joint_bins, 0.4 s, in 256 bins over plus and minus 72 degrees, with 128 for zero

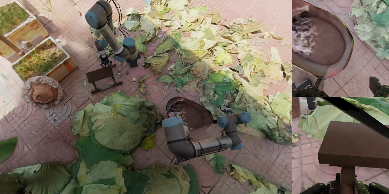R joints 32 -65 147 -124 -61 21, 293 -524 135, 8 80 -59, 100 -6 5, 22. L joints -105 -109 124 -99 -85 -263, -344 482 394, 7 -11 -99, -92 37 -11, 87. Camera 295 418 1712, -14 -29 -95, -90 44 0

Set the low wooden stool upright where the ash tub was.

130 133 127 123 131 131 1 128 128 128 128 128 128 255
